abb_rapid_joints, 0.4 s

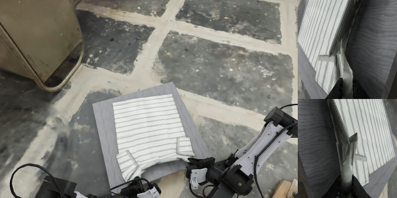R joints 119 67 37 -60 59 33, 50 -120 131, 75 42 -51, 64 -28 71, 11. L joints -120 82 45 -69 -57 -49, 39 112 117, 80 -30 -53, -60 -31 -74, 12. Camera -118 107 939, 53 -15 -83, -27 -96 0
T_ROB_R: MoveAbsJ [119.2,66.9,37.4,-59.7,59.4,33.0], vmax, fine, tool0;
T_ROB_R: g_MoveTo 11.4;
T_ROB_L: MoveAbsJ [-120.3,81.5,44.8,-68.9,-56.8,-48.6], vmax, fine, tool0;
T_ROB_L: g_MoveTo 11.5;

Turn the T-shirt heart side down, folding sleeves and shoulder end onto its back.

T_ROB_R: MoveAbsJ [120.2,69.2,36.7,-64.0,60.3,33.4], vmax, fine, tool0;
T_ROB_R: g_MoveTo 0.0;
T_ROB_L: MoveAbsJ [-121.1,81.9,44.8,-73.7,-57.9,-48.7], vmax, fine, tool0;
T_ROB_L: g_MoveTo 0.0;
